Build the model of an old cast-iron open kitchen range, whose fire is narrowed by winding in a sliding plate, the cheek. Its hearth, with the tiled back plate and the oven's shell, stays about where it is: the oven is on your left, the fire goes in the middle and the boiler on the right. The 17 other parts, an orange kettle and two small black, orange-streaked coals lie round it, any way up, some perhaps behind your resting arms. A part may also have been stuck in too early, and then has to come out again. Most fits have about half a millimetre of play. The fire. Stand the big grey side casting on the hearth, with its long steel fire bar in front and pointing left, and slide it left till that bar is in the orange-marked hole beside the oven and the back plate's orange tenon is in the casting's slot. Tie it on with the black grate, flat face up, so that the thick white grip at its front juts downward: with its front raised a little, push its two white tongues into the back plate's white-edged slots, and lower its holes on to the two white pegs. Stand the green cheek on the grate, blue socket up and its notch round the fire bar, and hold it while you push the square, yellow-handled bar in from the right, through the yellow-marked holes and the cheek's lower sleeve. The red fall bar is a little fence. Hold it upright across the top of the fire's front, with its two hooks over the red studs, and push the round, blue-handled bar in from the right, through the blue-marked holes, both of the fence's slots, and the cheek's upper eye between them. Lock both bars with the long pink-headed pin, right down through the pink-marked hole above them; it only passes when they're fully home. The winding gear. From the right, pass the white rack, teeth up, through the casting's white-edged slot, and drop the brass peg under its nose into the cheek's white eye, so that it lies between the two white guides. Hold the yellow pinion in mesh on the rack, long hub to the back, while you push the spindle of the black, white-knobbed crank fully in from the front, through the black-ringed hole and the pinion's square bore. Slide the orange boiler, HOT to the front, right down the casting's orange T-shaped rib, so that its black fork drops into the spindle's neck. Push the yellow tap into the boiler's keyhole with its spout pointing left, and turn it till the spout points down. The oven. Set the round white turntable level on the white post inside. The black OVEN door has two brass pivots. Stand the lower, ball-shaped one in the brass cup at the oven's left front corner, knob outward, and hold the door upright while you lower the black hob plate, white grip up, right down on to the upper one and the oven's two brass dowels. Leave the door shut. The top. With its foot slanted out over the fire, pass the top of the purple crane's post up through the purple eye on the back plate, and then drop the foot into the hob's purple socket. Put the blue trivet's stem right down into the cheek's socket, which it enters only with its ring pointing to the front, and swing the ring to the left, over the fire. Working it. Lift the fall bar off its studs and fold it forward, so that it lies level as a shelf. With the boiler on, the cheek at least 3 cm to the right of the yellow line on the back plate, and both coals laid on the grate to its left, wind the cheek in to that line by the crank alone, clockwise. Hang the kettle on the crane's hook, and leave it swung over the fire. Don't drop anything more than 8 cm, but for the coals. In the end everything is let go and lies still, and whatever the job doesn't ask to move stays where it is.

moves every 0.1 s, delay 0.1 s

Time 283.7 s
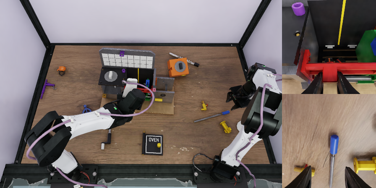C559 R607731367482598497531503405039 L490712377511552585599498489016

R506507499498503497500 L501498500
R504506497497502498500 L501498500
R503504496497502498500 L501498501
R503504495497502498500 L501498501
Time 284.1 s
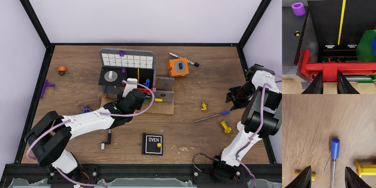C559 R608733368483599499530504405039 L491712377511552585599498489016

R503504494497502498500 L500498501
R502504494496501498500 L501498501
R502504493496501498500 L500498501
R502503493496501498500 L501498501
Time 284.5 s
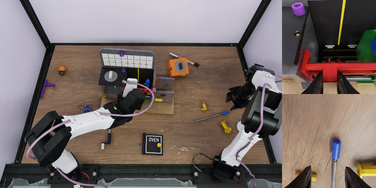C559 R608733368483599499529504405039 L491712377511552585599498489016

R502503493496501498500 L501498501
R502503493496501498500 L501498501
R502503493496501498500 L501498501
R502504493496501498500 L501498501
R502503493496501499500 L501498501
R501503493496501499500 L501498501
R501503494496501499500 L500498501
R501503494496501499500
R500503494497501499500 L501498501
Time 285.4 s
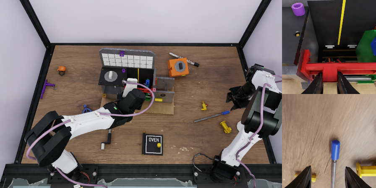C559 R608733368484599499529503404039 L491712377511552585599498489016

R500503494497500499500
R500502494497500499500
R500502494497500500500
R501502494497500500500
R500502494497500500500
R500502494497500500500
R500502494497500500500
R500502494497500500500
R500502494497500500500
R500502494497500500500
R500502494
R500502495
R500502496
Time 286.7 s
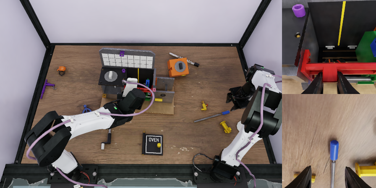C559 R609734367484599498529502404039 L491712377510552585599498489016

R500501497
R500501498
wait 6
R499505498500500499500
R498510497
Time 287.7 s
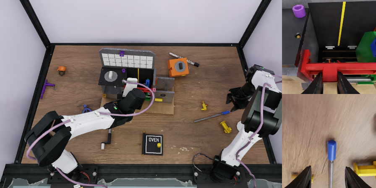C559 R608734367484599496529501404039 L491712377510552585599498489016

R497516498501501498500
R498517502503501497500
R500515506505501496500
R502510509505501496500
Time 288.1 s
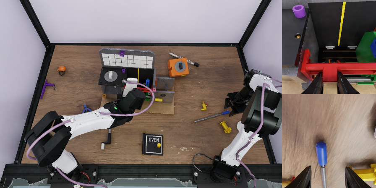C559 R607739362484598492528497404039 L491712377510552585599498489016

R502507512506500497500
R501506512505500497500
R499508510505499498500
R499508509504499498500
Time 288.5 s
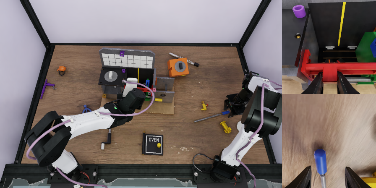C559 R608742363485599494527498404039 L491712377510552585599498489016

R498509509503499498500
R498508510503499498500
R498506509503499498500
R499503509503499499500
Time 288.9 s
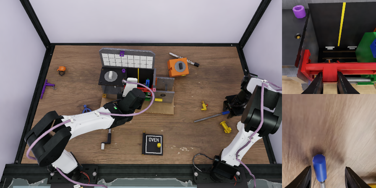C559 R607745363485599494527498404039 L491712377510551585599498489016

R499501509503499499500
R499500509503499499500
R499500509504499499500
R499499509504499498500
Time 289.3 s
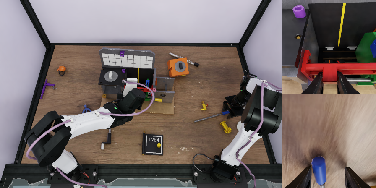C559 R607746363485599494527498404039 L491712378510551585599497489016

R499499509504499499500
R499499508503499499500
R499498509503499499500
R499498509503499499500
R499498509503499499500
R499498508503499499500
R499498509503499499500
R499498508503499499500
R500498508503499499500
R500498508503499499500
R500498508503499499500
R500498508503499499500
R500498508503499499500
R500498508503500499500
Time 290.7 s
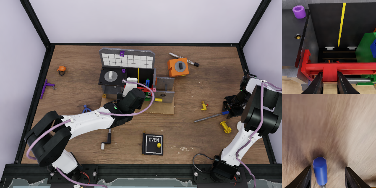C559 R607746363486599495527499404039 L491712378511551585599497489016

R500498506
R500498505
R500498504
R500498503
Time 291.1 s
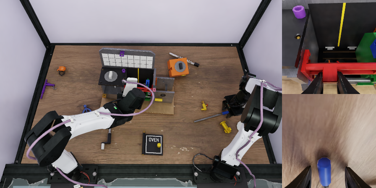C559 R607746364486599496527500404039 L491712378511551585599497489016

R500498503
R500498502
R500498502
R500498502
R500498502
R500498502
R500498502
R500498502
R500498502
R500498502
R500498502
R500498502
R500498501
R500498501
R500498501
R500498501
R500498501
R500498501
R500498501
R501498501
R501498501
R501499501
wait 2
R500499500500500500461
R500498500501500500461
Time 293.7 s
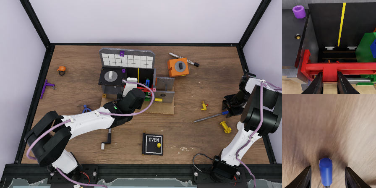C559 R607746364487599496527500404031 L491712378511551585599497489016

R501489503502500499478
R503479506503500499488
R502455504503500499488
R500436500501500500488
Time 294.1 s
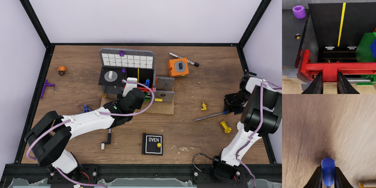C559 R608743366488599499527502404013 L491712378511551585599497489016

R486441493508502502490
R473457488515503505490
R460477485522505508490
R456489492527506510490
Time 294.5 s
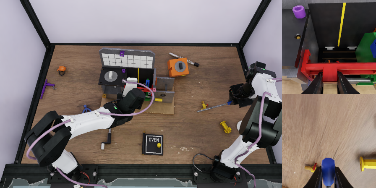C559 R606725367490599513526515405014 L491712378511551585599497489016

R459491506533507509490
R463489516537508509490
R465485521539508508490
R467482523540509508490
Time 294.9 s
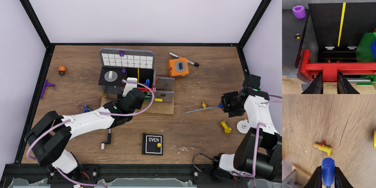C559 R593722363486590541518543412014 L491712378511551585599497489016

R470480523540509507490
R474478523539510507490
R477477523538510507490
R479475523537510506490
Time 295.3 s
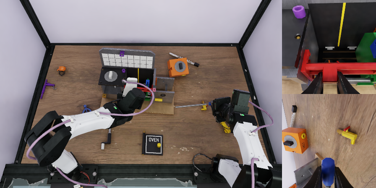C559 R581719365484570570511572431014 L491712378511551585599497489016

R482474521536511506490
R485472519535512505490
R489474518532512505490
R492478517529512505490
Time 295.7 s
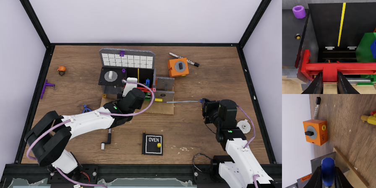C559 R571717367484547587505588453014 L491712378511551585599497489016

R495488517523511504490
R496497516518510503490
R498502513514508502490
R500499511513507502490
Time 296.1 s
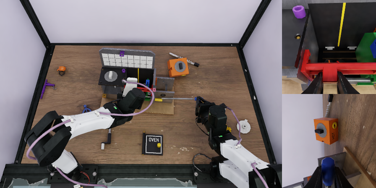C559 R566719370487536593501593464014 L491712378511551585599497489016

R502491509513506503490
R502485509514505503490
R501486506511504503490
R501490504509502502490
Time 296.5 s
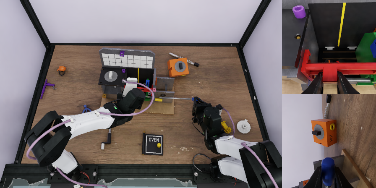C559 R565722372489532594500595468014 L491712378511551585599497489016

R502491502507502502490
R504492501506502501490
R504494499505502501490
R504495499504502501490
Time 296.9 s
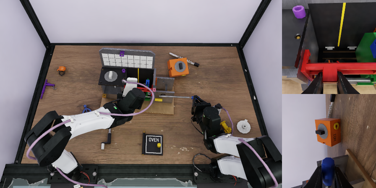C559 R564721373489529595499596471014 L491712378511551585599497489016

R504495499504502501490
R504496499504502501490
R504496499504502500490
R504496499504502500490
R504496499504502500490
R504496499504502500490
R504496499504502500490
R504496499504502500490
R503496500503502500490
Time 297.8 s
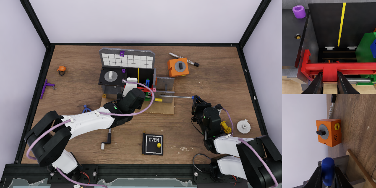C559 R565721373490528595498596472014 L491712378511551585599497489016

R502496501
R501496501
R500497501
R500498500
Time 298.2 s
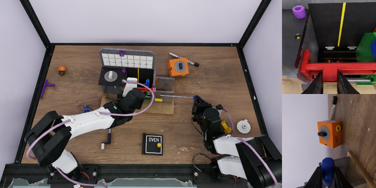C559 R565721373491527596498596473014 L491712378511551585599497489016

R500497501
R500498501
R500498501
R500498500
R500497501
R500498501
R500498500
R500498500
R497498501
R494499501
R492500501
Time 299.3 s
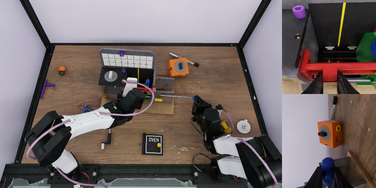C559 R565721373491527596498596473014 L491712378511551585599497489016

R492499502501500500490
R493497503
R493495503
R496494504503501501490
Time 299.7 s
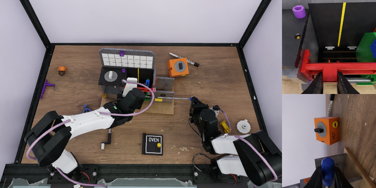C559 R562723372490528595500596472014 L491712378511551585599497489016

R498493505503501502490
R500492505503501502490
R500492505503501502490
R500492505503501501490
